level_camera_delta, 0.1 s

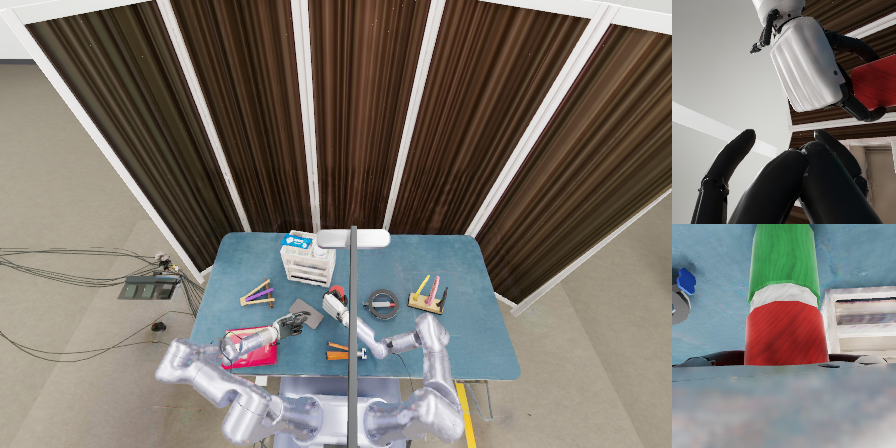R 6 1158 516, 19 70 69, -96 -1 28, 61, tips -17 89 125, -32 135 145, -31 74 86, -43 74 67, -58 71 57. L -114 1115 406, 77 -49 40, 18 77 61, 47, tips 22 91 124, 45 126 144, 34 77 77, 47 83 63, 62 81 51. Camera 1289, 0 79 62, 100 0 0

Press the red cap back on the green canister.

R502505499498500499454t500499501i500499500 L483493520510487506513t501498502i500504501
